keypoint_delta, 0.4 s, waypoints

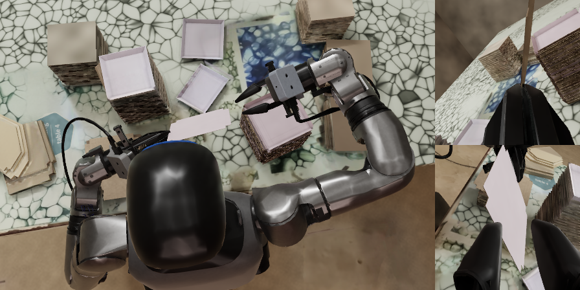R 47 704 256, -88 36 -31, -41 -25 88, 20. L -100 776 222, 89 -6 45, 41 55 -73, 0. Camera 948, 0 97 25, 100 0 0

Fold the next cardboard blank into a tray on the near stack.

R499495500501502498497498505 L501497502498497500502501494
